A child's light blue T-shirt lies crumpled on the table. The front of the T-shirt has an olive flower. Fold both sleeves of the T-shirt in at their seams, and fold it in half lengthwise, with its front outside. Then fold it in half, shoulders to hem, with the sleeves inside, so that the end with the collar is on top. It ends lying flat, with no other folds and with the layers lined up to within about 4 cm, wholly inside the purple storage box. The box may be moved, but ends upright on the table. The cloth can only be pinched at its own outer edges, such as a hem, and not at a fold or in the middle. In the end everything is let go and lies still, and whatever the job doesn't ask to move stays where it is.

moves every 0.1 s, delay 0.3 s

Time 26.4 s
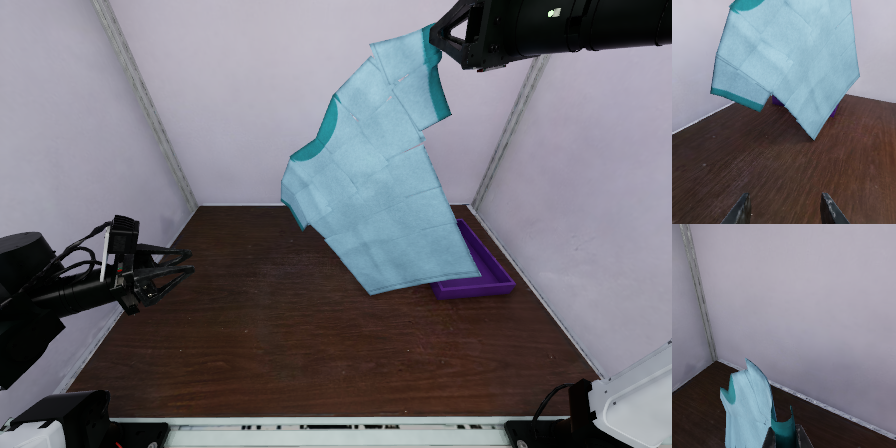C539 R528499342450513586586493551011 L435578326586510550551498414041

hold
hold
hold
hold
hold
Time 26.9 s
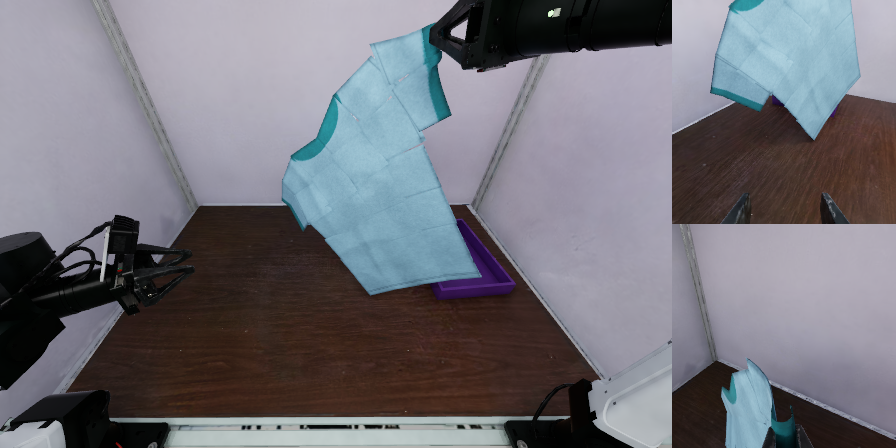C539 R528499342450513586586493551011 L435578326586510550551498414041

hold
hold
hold
hold
hold
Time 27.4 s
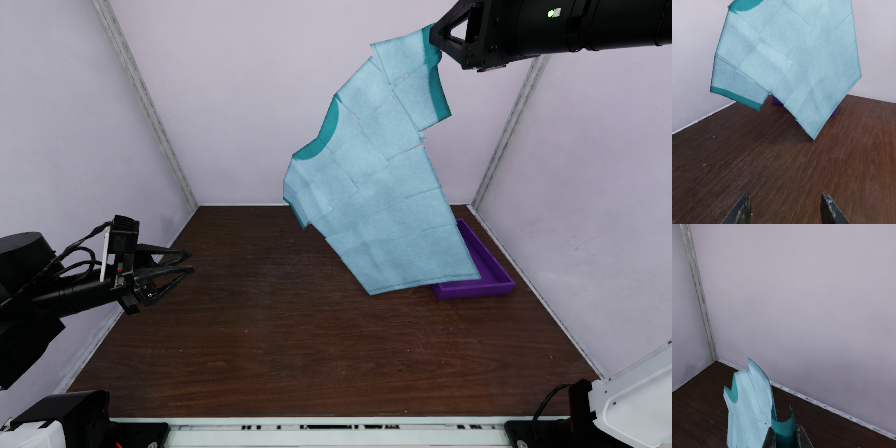C539 R528499342450513586586493551011 L435578326586510550551498414041

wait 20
L507502511495501498500
L513504523491502495500
L519505533486502492500
L520503538485501491500
L519496538487498490500
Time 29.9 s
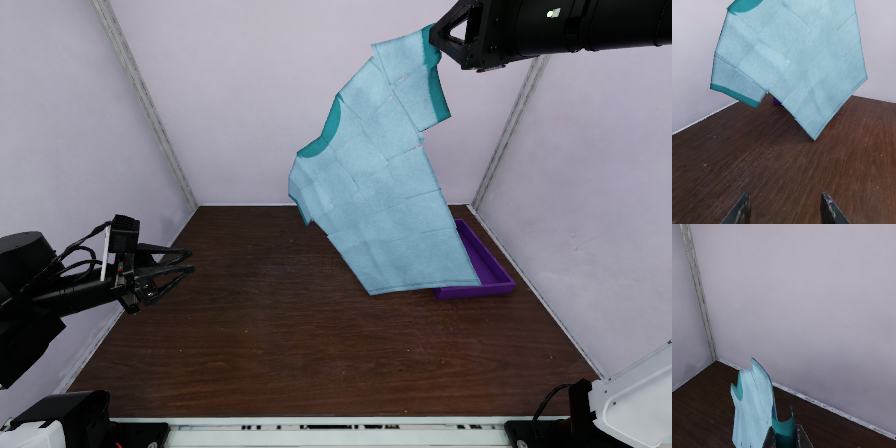C539 R528499342450513586586493551011 L436578328586510550551496414041

L519490538490497490500
L520490538490496489500
L520490538489496489500
L520490539489495488500
L520491539489495488500
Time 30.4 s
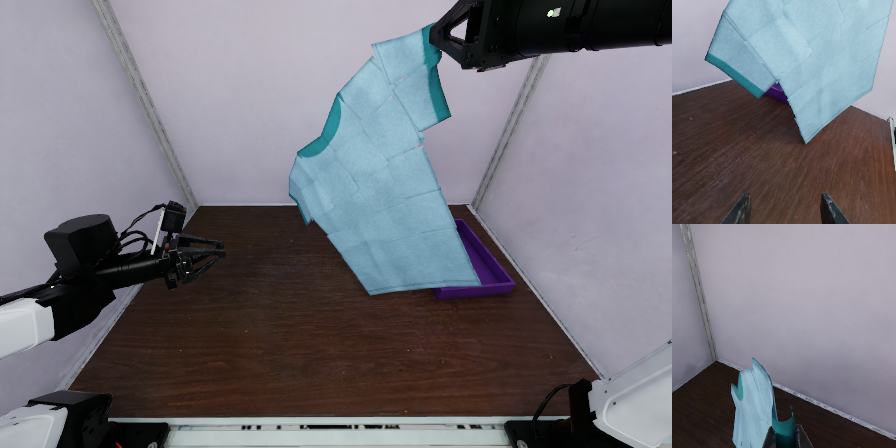C539 R528499342450513586586493551011 L444585342588514546548471417041

L521492538488494487492
L521493537488494487492
L521492537488493486494
L521492538488493486500
L521493538487493485500
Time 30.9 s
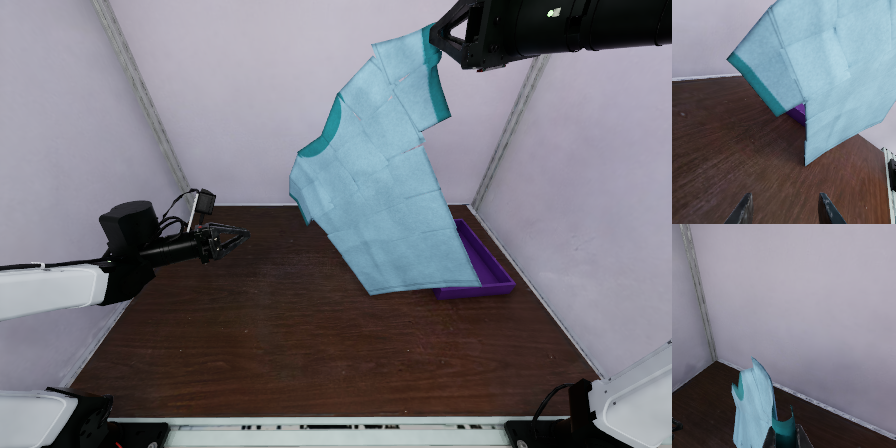C539 R528499342450513586586493551011 L450587355587513547548453426039

L521493538487493485500
L520493535488493485500
L518493531489494486500
L515492525491494488500
L510491516495496491500
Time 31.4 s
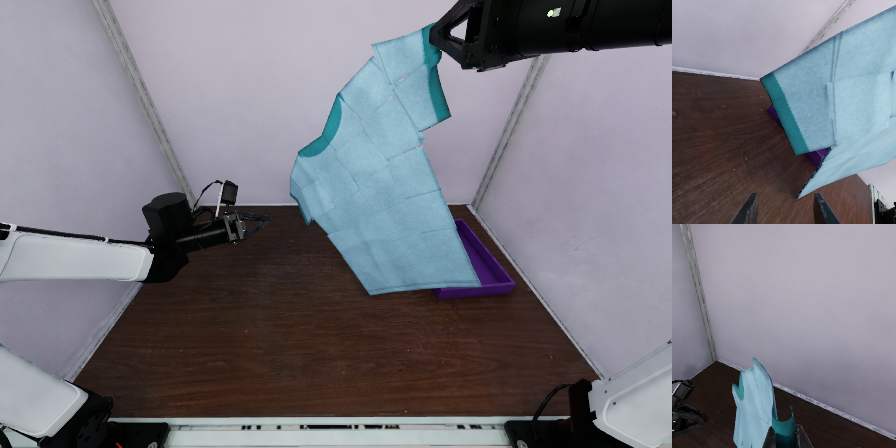C539 R528499342450513586586493551011 L459590371585510552544432441033

L509491513496497492500
L509492511497498493500
L510494512497498494500
L510495510497498494500
L510495509498498495500
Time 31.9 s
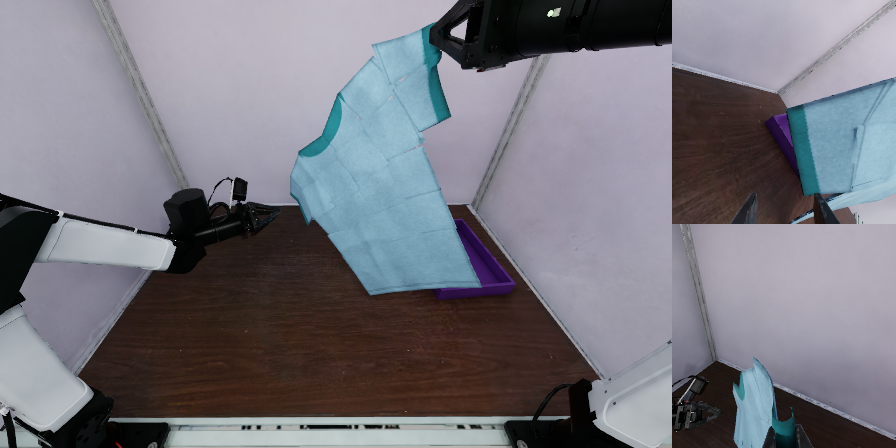C539 R528499342450513586586493551011 L462591380582508556540422452033

L509494508498499495500
L509494508499499495500
L509494507499499495500
L507494504500499496500
L507494501501500497500
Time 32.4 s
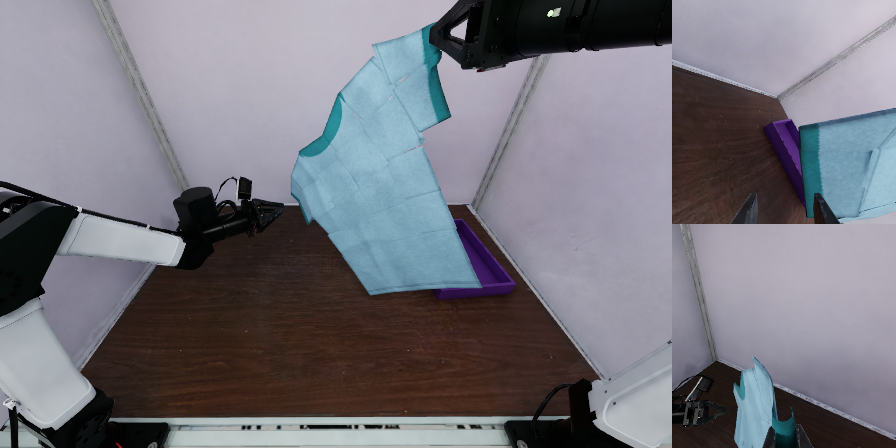C539 R528499342450513586586493551011 L464591383581507558538418457033

L506492500
L505492500
L505493500
L505493500
L505494500
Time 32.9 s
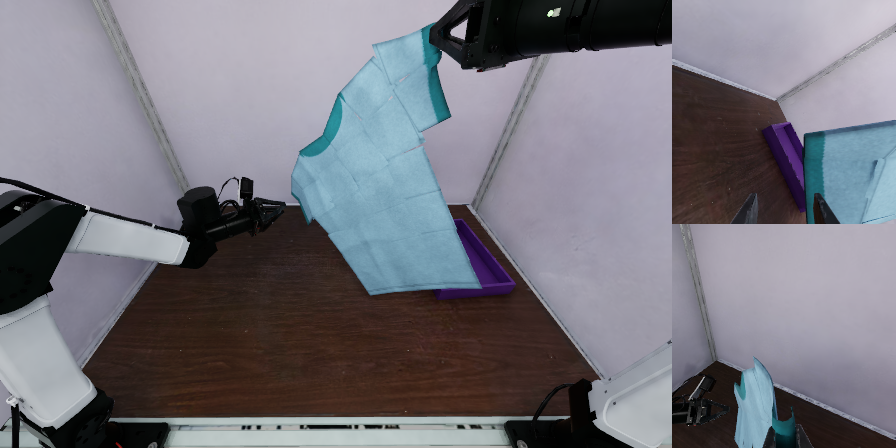C539 R528499342450513586586493551011 L465592385581507559536416460033

L504496500
hold
hold
hold
hold
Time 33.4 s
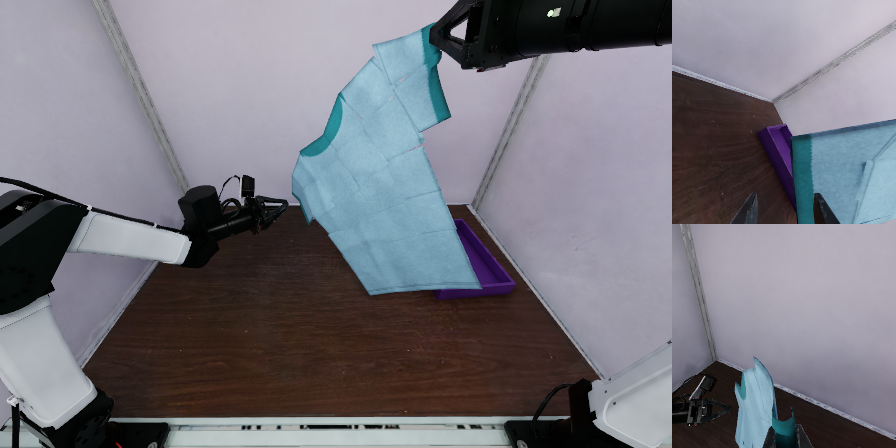C539 R528499342450513586586493551011 L466590385581504558535416458033

L504499499499495495500
L507498498499491491500
L508498497499489490500
L506502499498490491500
L500505503497491493500
L498506506497492495500
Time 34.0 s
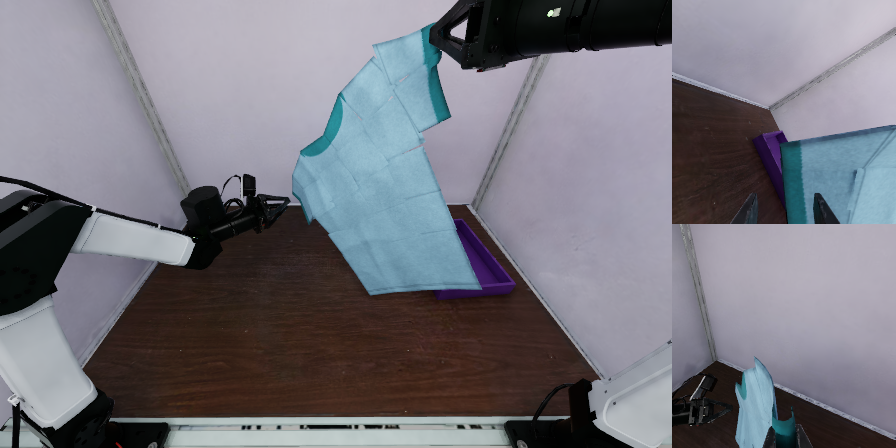C539 R528499342450513586586493551011 L468588385579500561532415458033

L500506505497493496500
L501505503498495497500
L501503501498497498500
L499502501
L497501501
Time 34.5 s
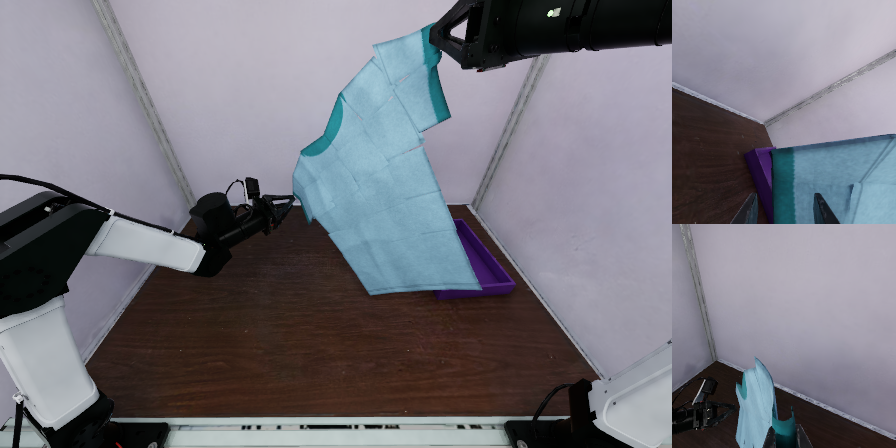C539 R528499342450513586586493551011 L470587386573495568529412462033

L498501500
hold
hold
hold
hold
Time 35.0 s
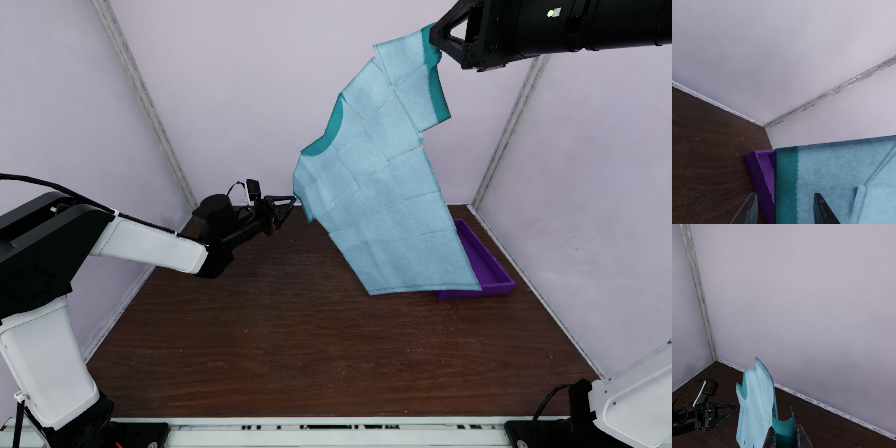C539 R528499342450513586586493551011 L471588386572494570528411463033

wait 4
L501501502501499500500
L502500505501498499500
L503500506
L505501507500499499494
L506498507501499499494
L507494507501500499495
L507492506
L507493506
L507495507
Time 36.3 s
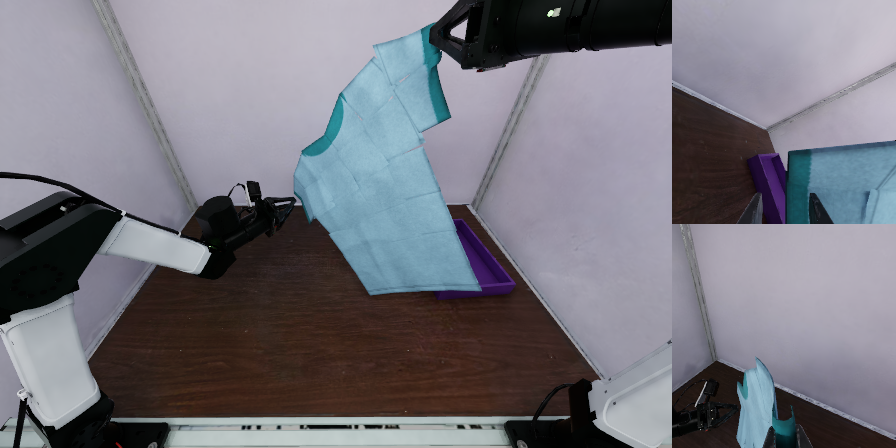C539 R528499342450513586586493551011 L471590388570494571529411465027

L507498506500500500494
L506500504500501500494
L505501503
L505500502
L505499502
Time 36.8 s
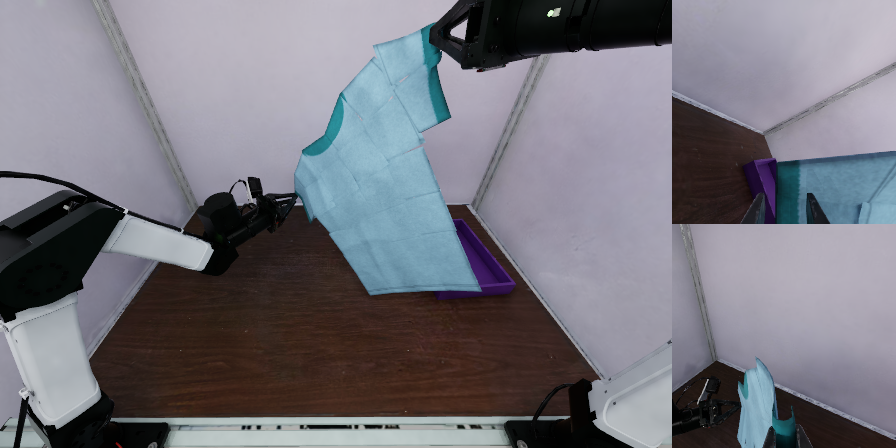C539 R528499342450513586586493551011 L471587390570492571528412463023

L505498502
L505499501500501500480
L504501500499501501480
L502502500499500501490
L501502500
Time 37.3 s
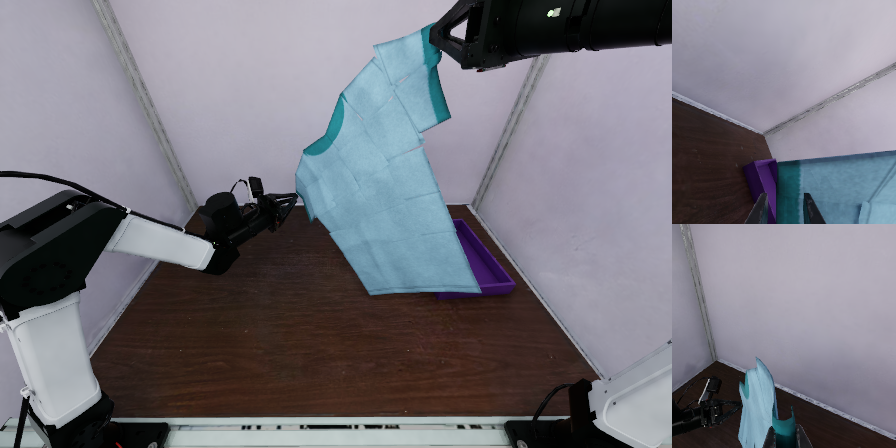C539 R528499342450513586586493551011 L472587390570492571528412463016

hold
hold
hold
hold
hold
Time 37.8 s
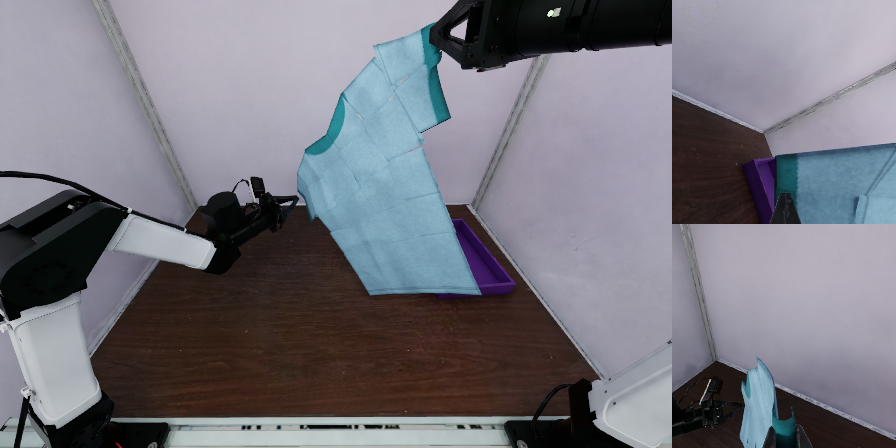C539 R528499342450513586586493551011 L473588390570493571528411463000

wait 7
L500499500500500500528
L500499500500500500528
L500499500500500500523
hold
hold
hold
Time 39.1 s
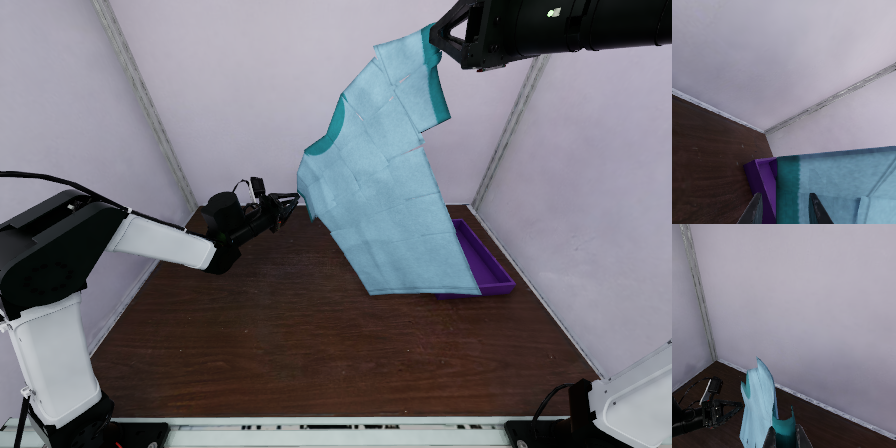C539 R528499342450513586586493551011 L473588390570493571528411464028

hold
L503500503501505501500
L506501505502509501500
L506502506502509501500
L505508506500507502500
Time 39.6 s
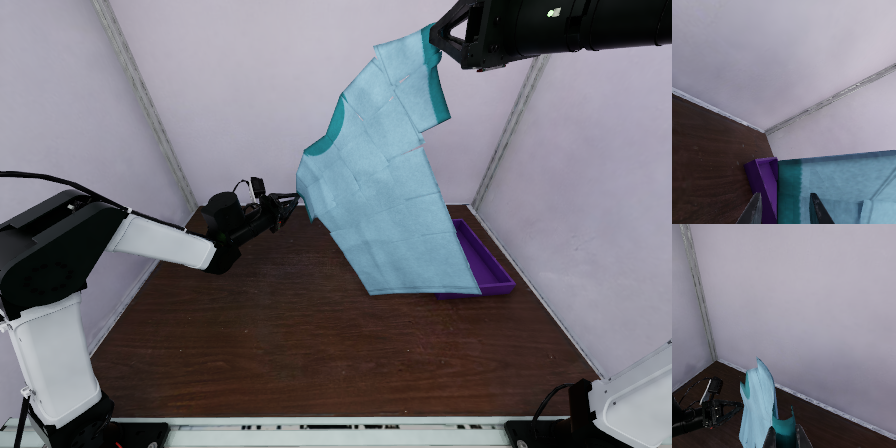C539 R528499342450513586586493551011 L473588390570494571529411464028

L503511505499505502500
L502508507499503502496
L501506509
L500508508499501502493
L499510507499501502495
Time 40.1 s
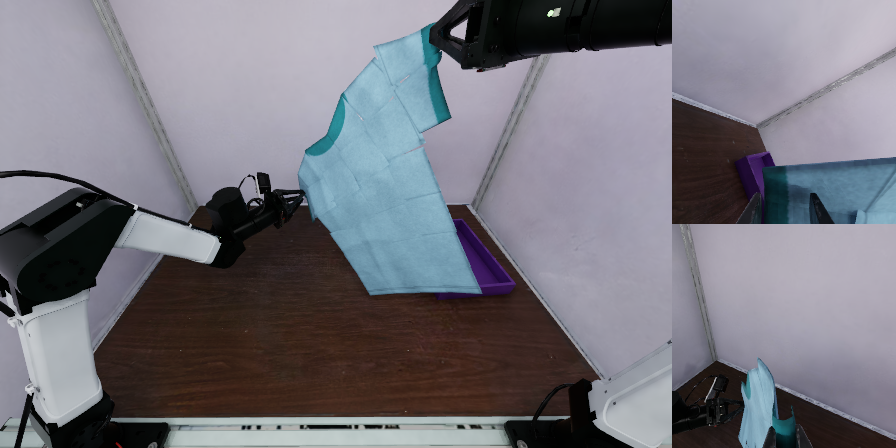C539 R528499342450513586586493551011 L477586392575491566525412460028

L498512505498501502477
L498511505498501502479
L498510504499501502490
L498509504499501502490
L497510503499501502490
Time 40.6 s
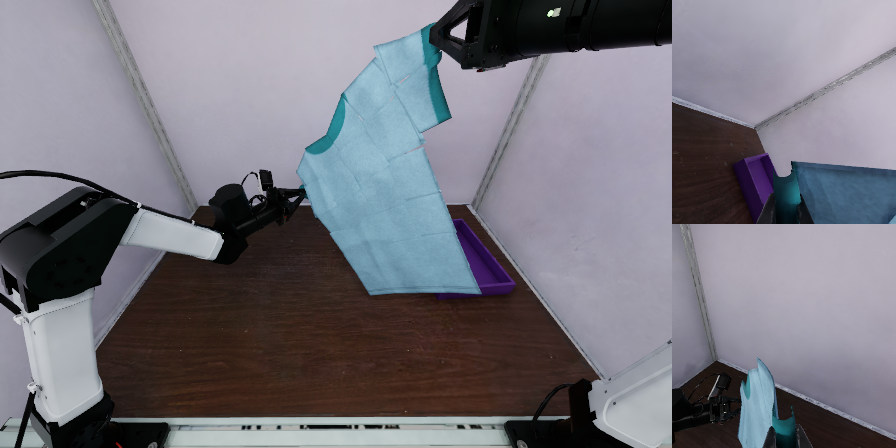C539 R528499342450513586586493551011 L478585393575491565525412459011

L497510503
L497510503
L497510503
L497509503
L497506502
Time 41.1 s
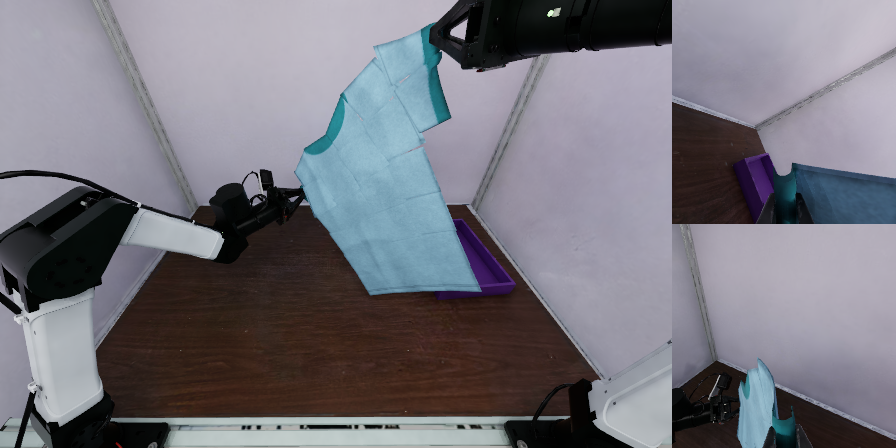C539 R528499342450513586586493551011 L478585393575492565525412460011

L499502501
hold
hold
hold
hold
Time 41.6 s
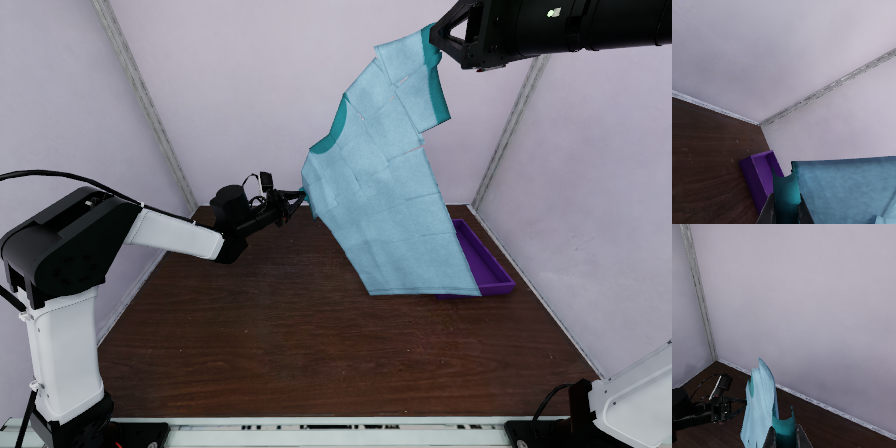C539 R528499342450513586586493551011 L477588394576493565526412460011

hold
hold
hold
hold
hold
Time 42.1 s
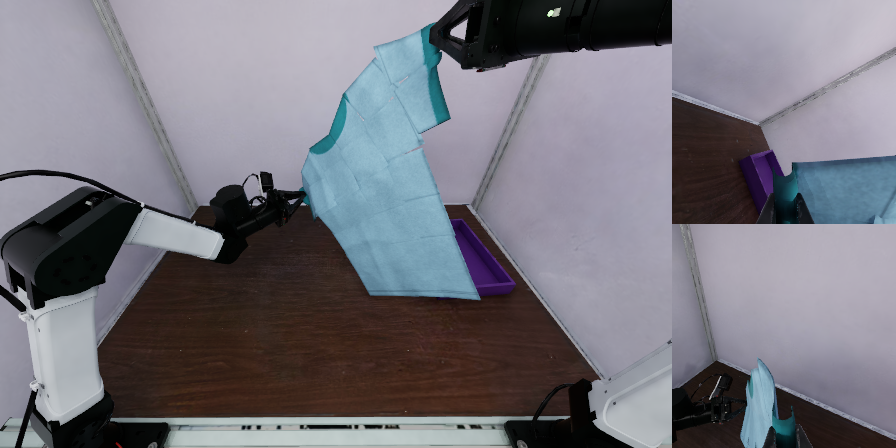C539 R528499342450513586586493551011 L477588394576493565526412460011

hold
hold
hold
hold
hold
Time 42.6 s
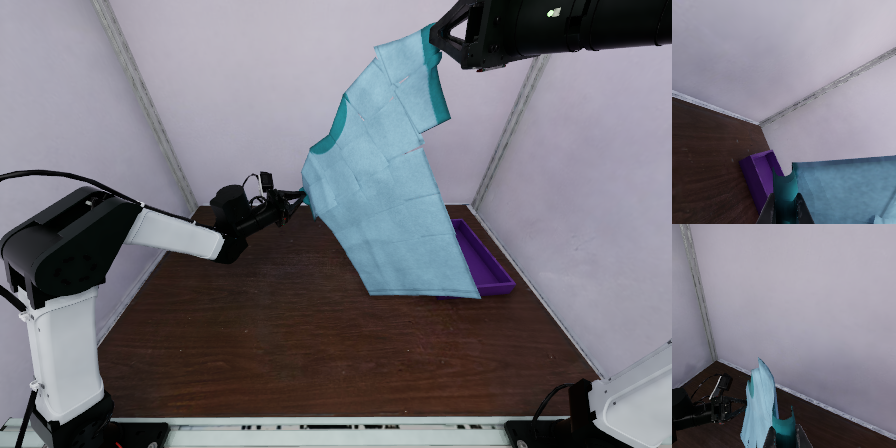C539 R528499342450513586586493551011 L477588394576493565526412460011

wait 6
R506498494501504501490 L494491491496496505490
R511495488502508501490 L488483481492492510490
R517493483503510502490 L482474471489489515490
R523490480504512503490 L478466463488487518490
R525491486504512504490 L485481469490490515490
R527489487504511505490 L485500470487489517490
R526491488503510505490 L484511472485489519490
